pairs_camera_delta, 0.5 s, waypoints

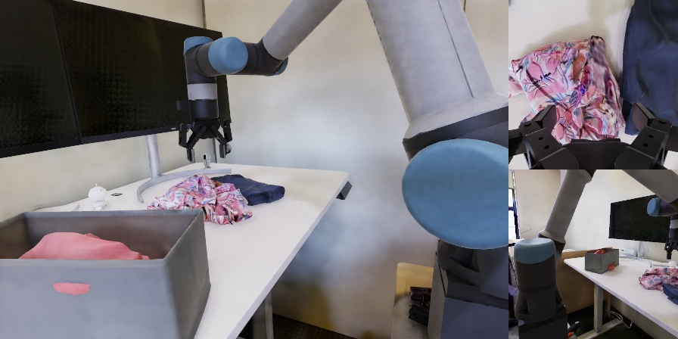R -127 -32 814, 4 97 23, 82 -17 54, 85. Camera 284, -5 -97 -23

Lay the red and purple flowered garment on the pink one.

position x=-18 y=+7 z=-27 rotation rx=-1.0 ry=-15.7 rz=-3.8 grip=+1
